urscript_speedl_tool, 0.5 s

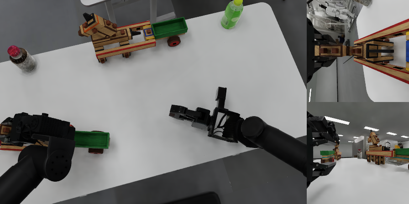R 68 965 245, -96 0 27, 0 100 0, 49. L -441 850 155, -83 55 5, -5 1 -100, 31. Camera 1045, 0 96 28, 100 0 0

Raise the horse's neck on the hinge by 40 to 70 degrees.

speedl(in_tool([0.000, 0.000, 0.000, 0.00, 0.00, 0.00]), a=5) # right
rq_move(136) # right
speedl(in_tool([0.000, 0.000, -0.047, 0.00, 0.01, 0.01]), a=5) # left
rq_move(137) # left
